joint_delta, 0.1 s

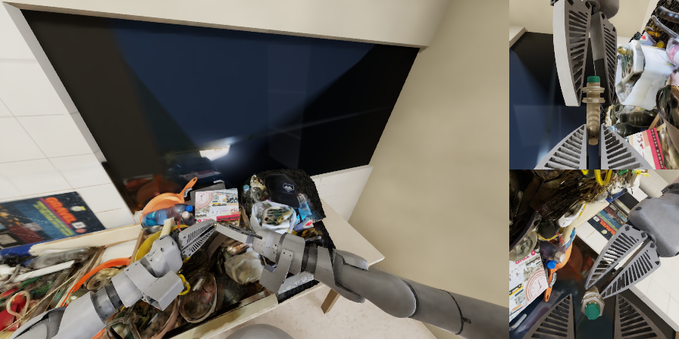R joints -51 -68 -46 -143 -93 -2 -2, 359 117 317, 43 90 -7, -59 34 73, 47. L joints 109 23 -32 -136 50 -41 -1, 373 167 311, 79 -60 -9, -12 0 -99, 13. Base. Camera 51 24 711, 86 0 -50, 0 -100 0

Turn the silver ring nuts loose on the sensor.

R492503510500728513498502 L500500500500500500500487 B500500500
